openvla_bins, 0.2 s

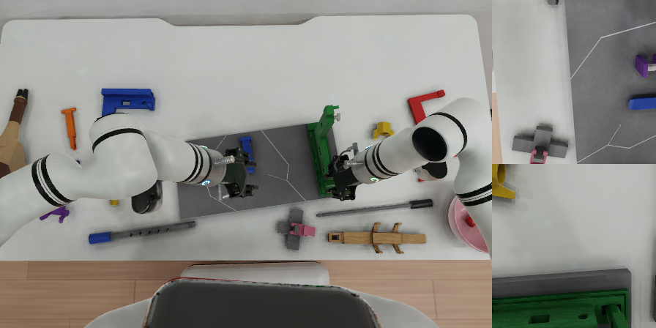R 175 39 781, -24 25 94, 12 97 -23, 23. L 6 22 714, 45 12 88, -8 -98 18, 38. Camera 861, -2 -22 -98

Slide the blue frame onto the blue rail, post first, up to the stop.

131 124 113 129 128 128 103 118 126 131 135 127 138 165
